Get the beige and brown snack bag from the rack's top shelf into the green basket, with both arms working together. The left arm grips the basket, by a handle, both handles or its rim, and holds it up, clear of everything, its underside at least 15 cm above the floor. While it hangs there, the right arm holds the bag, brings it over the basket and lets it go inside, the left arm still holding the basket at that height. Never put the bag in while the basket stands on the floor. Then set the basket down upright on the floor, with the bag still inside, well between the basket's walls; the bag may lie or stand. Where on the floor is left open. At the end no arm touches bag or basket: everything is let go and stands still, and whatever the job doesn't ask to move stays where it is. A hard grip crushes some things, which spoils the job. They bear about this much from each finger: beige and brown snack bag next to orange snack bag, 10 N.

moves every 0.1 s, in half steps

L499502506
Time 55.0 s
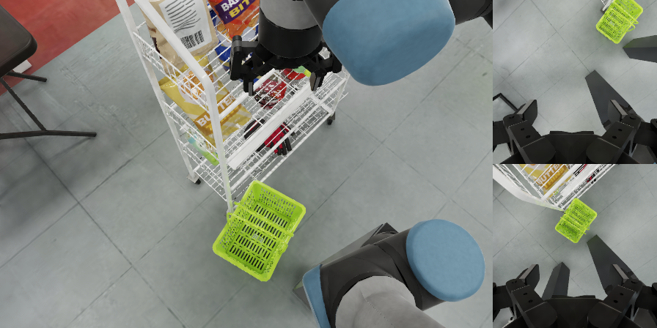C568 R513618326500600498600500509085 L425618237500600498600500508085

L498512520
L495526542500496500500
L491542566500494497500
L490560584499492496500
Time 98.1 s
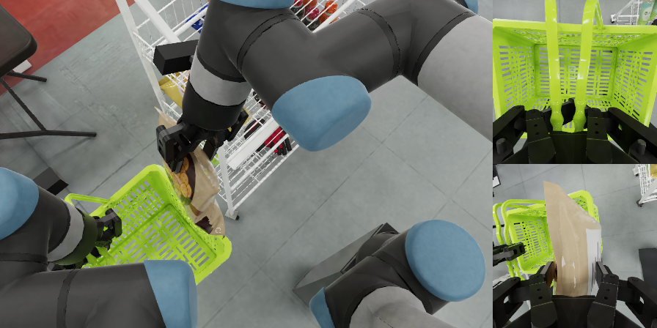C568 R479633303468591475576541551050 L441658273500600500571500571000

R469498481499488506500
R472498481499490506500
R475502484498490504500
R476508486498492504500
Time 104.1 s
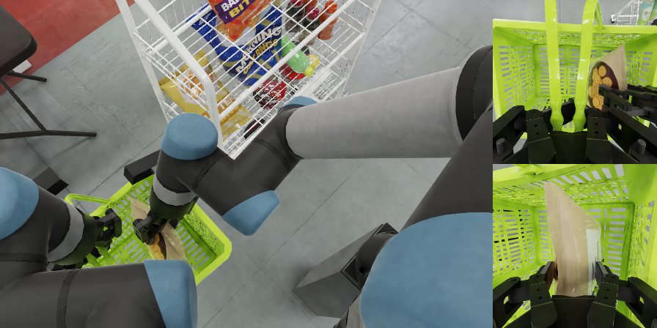C568 R457686286469590470566543562050 L441658273500600500571500571000

R498506497
R499508496
R498508497
R498506497
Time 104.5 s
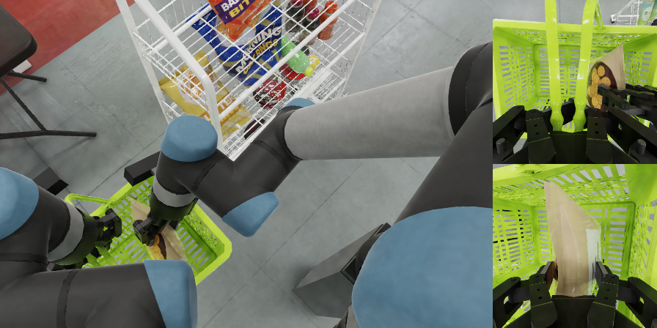C568 R457687285469590470566543562050 L441658273500600500571500571000

R498504497
hold
hold
hold
R499502498502500499514
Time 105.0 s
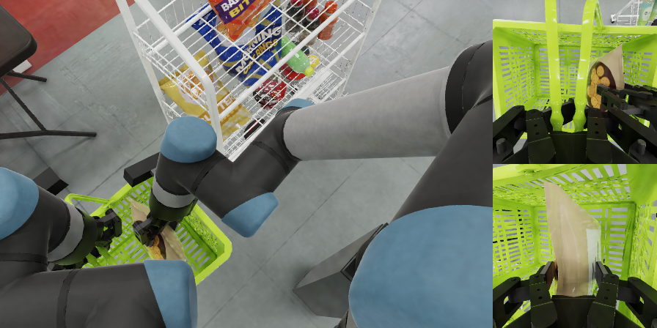C568 R457687285469590470566543562051 L441658273500600500571500571000

R500502500502500499514
R500500500500500500514
hold
hold
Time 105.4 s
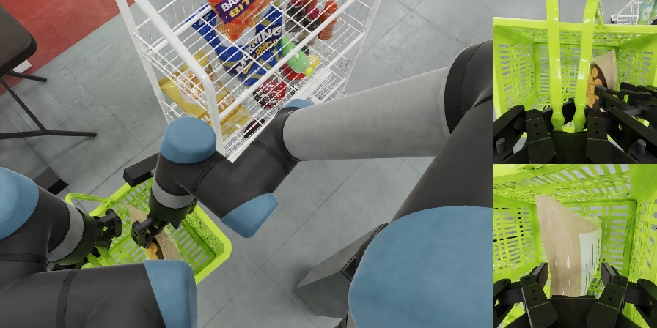C568 R457687285469590470566543562065 L441658273500600500571500571000

hold
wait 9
R499496506
R500486516
R502468534
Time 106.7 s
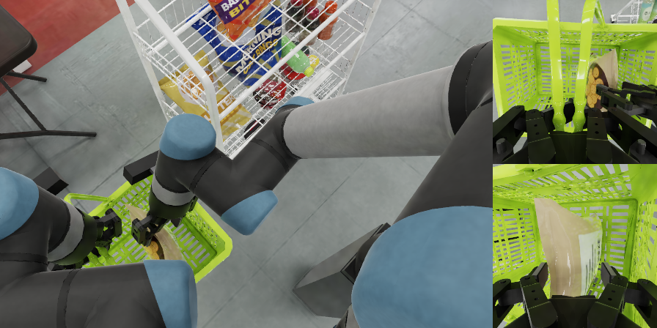C568 R457686287469590470566543562065 L441658273500600500571500571000

R504450550
R510430564
R517414570
R527400576
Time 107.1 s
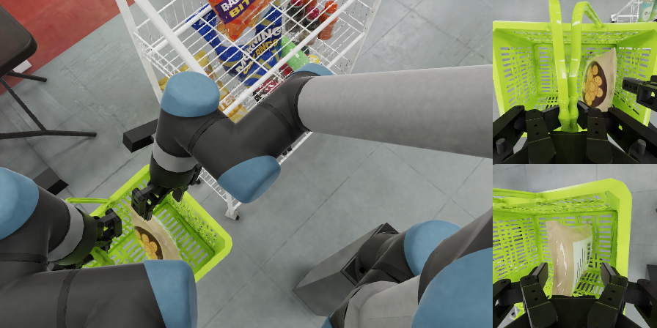C568 R460673298470590470566543561065 L441658273500600500571500571000

R537388575
R546378571
R556370561
R564366549
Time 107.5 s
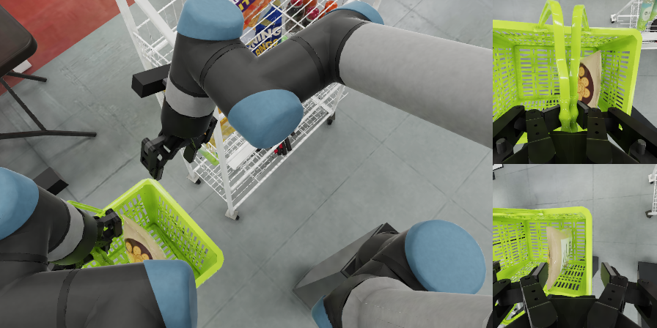C568 R469652310469590470566543561065 L441658273500600500571500571000

R570366534
R572372520500500503500
R571382505
R566392496
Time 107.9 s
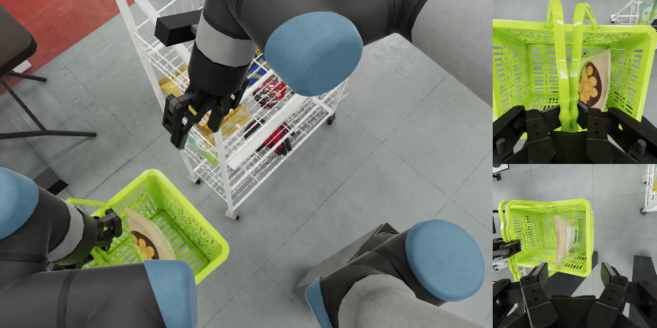C568 R482629313469590469566544561065 L441658273500600500571500571000

R560406488500500503500
R549424484
R536444484
R520464489
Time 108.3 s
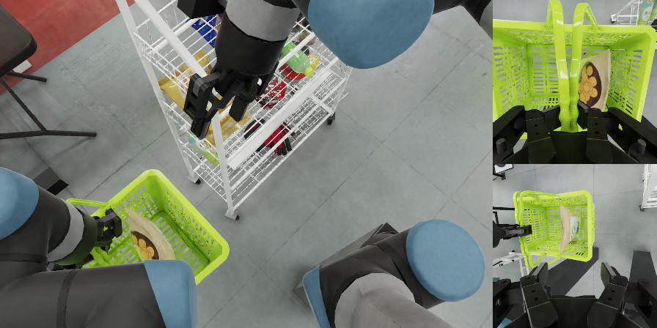C568 R491616310468589469566545561065 L441658273500600500571500571000

R508484497
R500494500
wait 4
L500502503
L498508514
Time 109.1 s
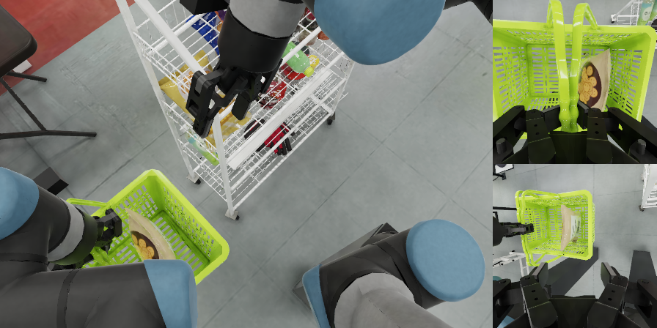C568 R491615310468589469565545561065 L441658273500600500571500571000

L497520528
L494534548
L493548562
L493562575
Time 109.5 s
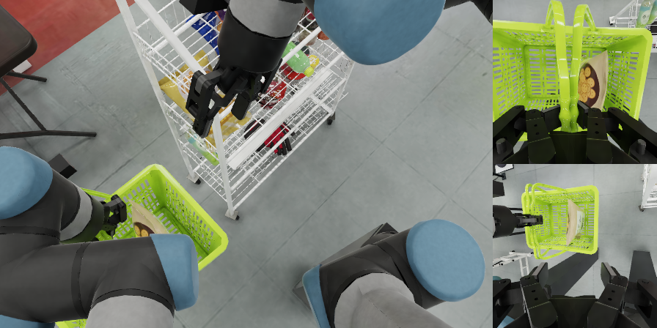C568 R491615310468589469565545561065 L440665282500600500571500571000

L491578581
L490596590
L489614593
L491632591
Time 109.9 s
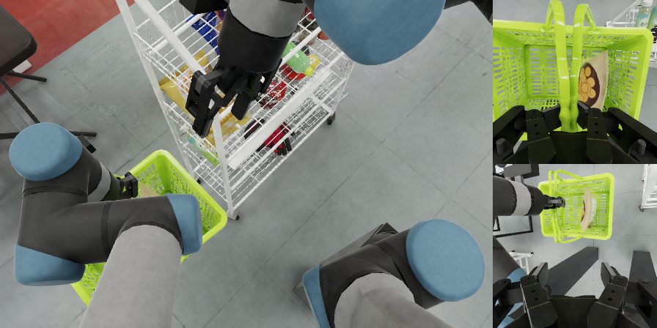C568 R491615310468589469565545561065 L438683298500600500571500571000

L490650587
L491668579
L492684567
L494698553
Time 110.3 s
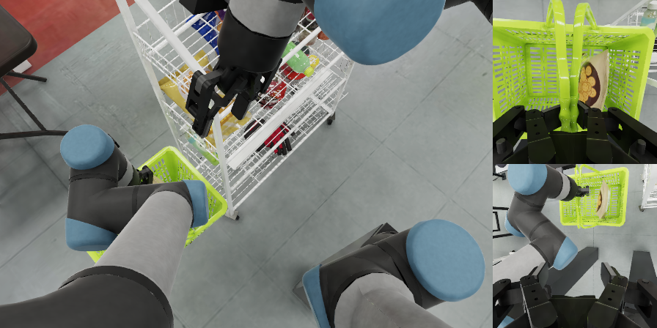C568 R491615310468589469565545561065 L437714312500600500571500571000

L496710537
L498718520
L500724500
L502724480
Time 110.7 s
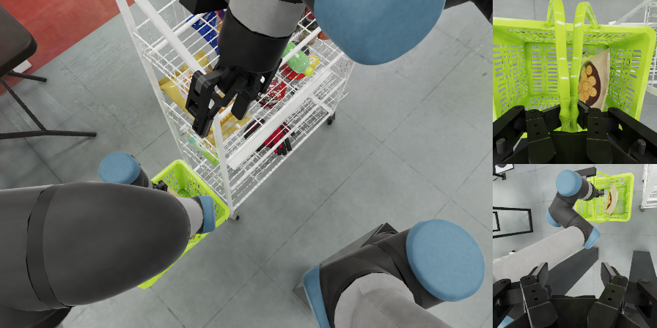C568 R491615310467589469565545561065 L436754315500600500571500571000

L505720458
L507712441
L507704425
L509690414
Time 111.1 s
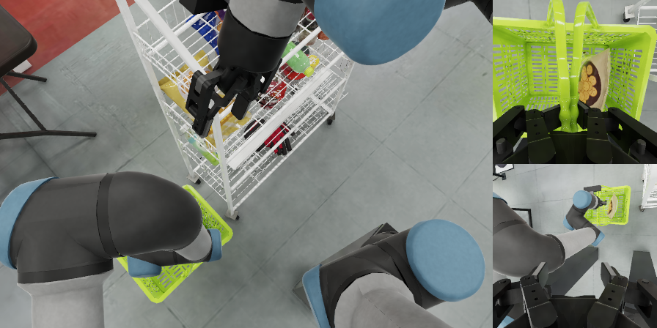C568 R491615310467589469565545561065 L437792304500600500571500571000

L511674404
L510654400
L510636400
L509616406
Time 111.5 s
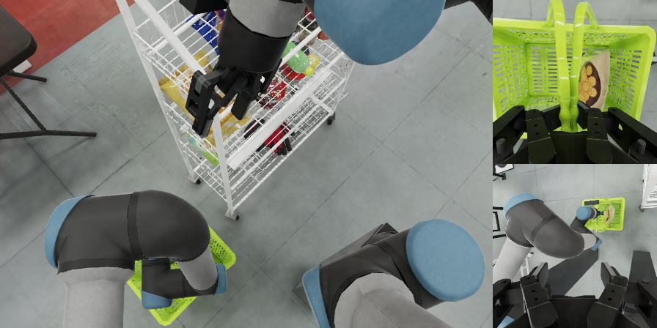C568 R491615310467589469565545561065 L439820286500600500571500571000

L509596414
L508574427
L507554444
L504532466
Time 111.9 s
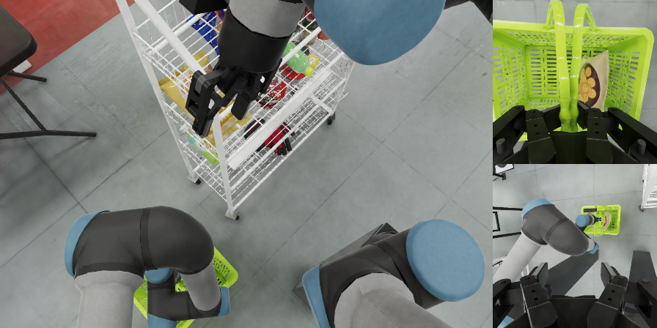C568 R491615310467589469565545561065 L441832274500600500571500571000

L500514484
L501504494
hold
hold
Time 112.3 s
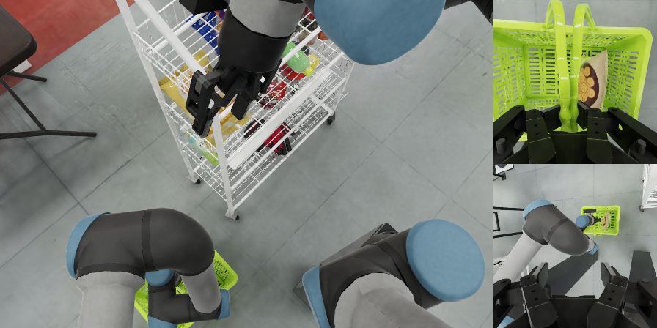C568 R491615310467589469565545561065 L441833273500600500571500571000

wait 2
L500508497
L499514498
L500518500
L500516500
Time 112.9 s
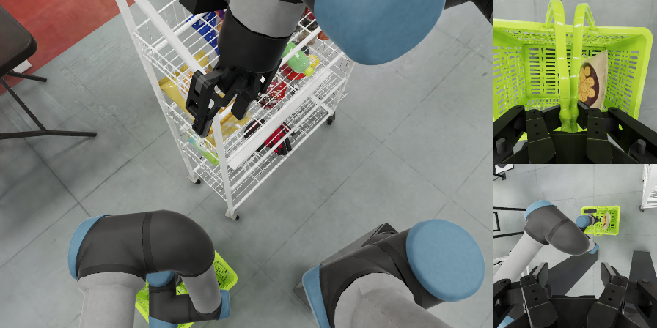C568 R491615310467589469565545561065 L441836273500600500571500571000

L500514497
L500512497
L500510497
L500510497
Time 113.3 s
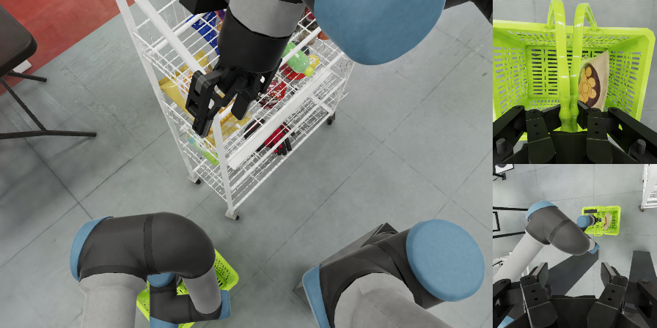C568 R491615310467589469565545561065 L441838273500600500571500571000

L500510497
L500510497
L499508498
L500508497
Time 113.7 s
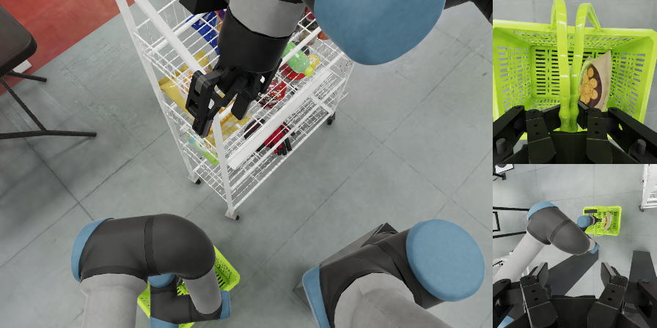C568 R491615310467589469565545561065 L441839273500600500571500571000

L500508497
L500508497
L500506500
L502506499
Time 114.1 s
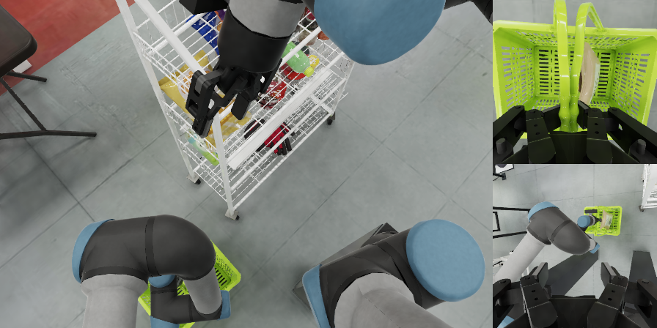C568 R491615310467589469565545561065 L441840273500600500571500571000

L500506497
L500508497
L499508498
L502508499
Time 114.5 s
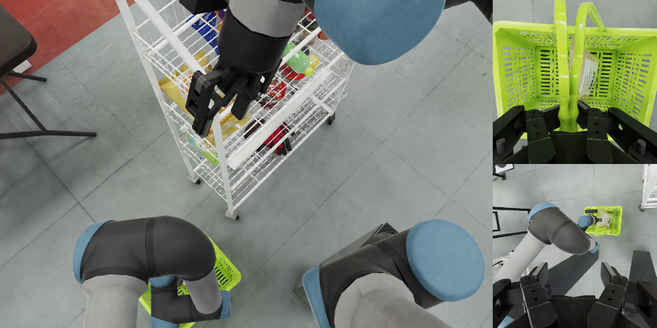C568 R491615310467589469565545561065 L441841273500600500571500571000

L500506497
L500506497
L500506497
L500504497
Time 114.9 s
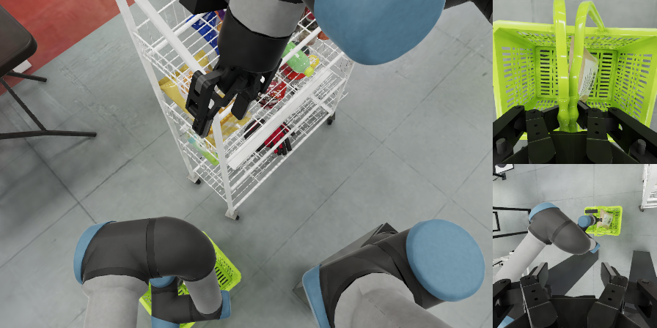C568 R491615310467589469565545561065 L441842273500600500571500571000

L500502497
hold
hold
L500500497500500500540
L500500497500500500540
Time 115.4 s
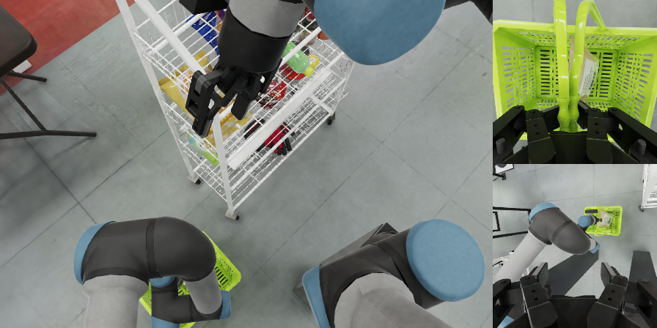C568 R491615310467589469565545561065 L441842273500600500571500571007

L500500497500500500540
L500500497498500501540
L500500497500500500537
L500500500500500500524
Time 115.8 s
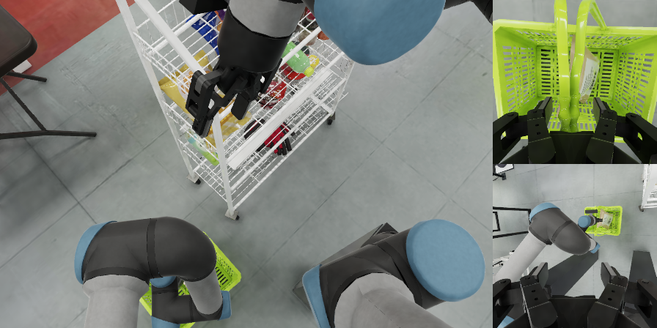C568 R491615310467589469565545561065 L441842273500600500571500571056

L500500500500500500512
hold
hold
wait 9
L501480504
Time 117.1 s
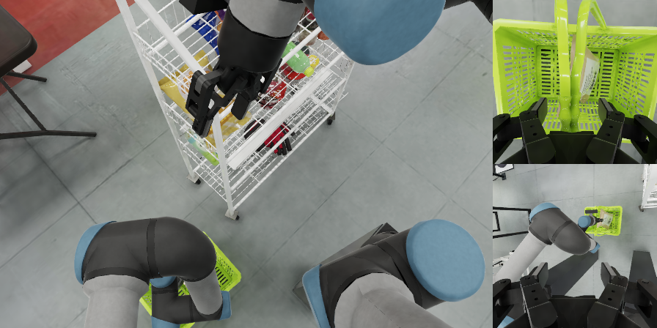C568 R491615310467589469565545561065 L441842272500600500571500571062

L499434508
L499376511
L498338507
L500340500
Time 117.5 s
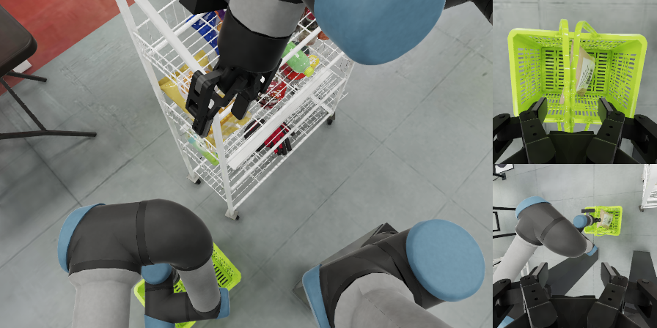C568 R491615310467589469565545561065 L441820273500600500571501571062

L499384496
L500446497
L499488498
hold
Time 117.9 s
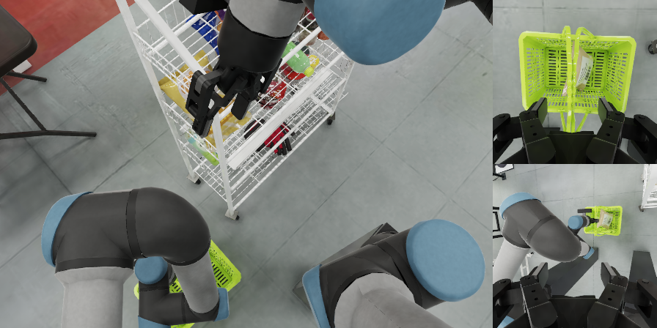C568 R491615310467589469565545561065 L441809273500600500571501571062

hold
hold
hold
hold
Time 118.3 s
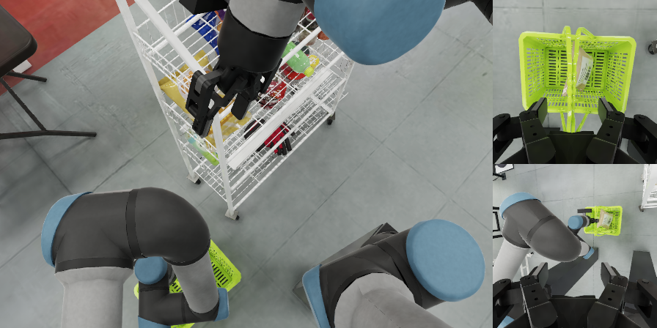C568 R491615310467589469565545561065 L441809273500600500571500571062

hold
hold
hold
hold
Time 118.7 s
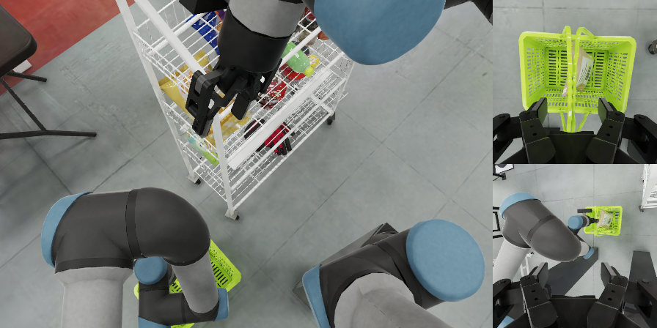C568 R491615310467589469565545561065 L441810273500600500571500571062

hold
hold
hold
hold
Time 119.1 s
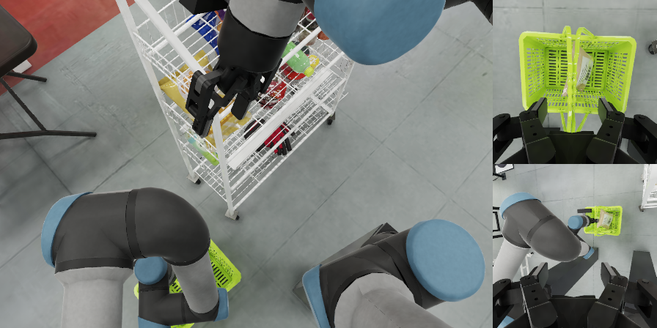C568 R491615310467589469565545561065 L441810273500600500571500571062

done
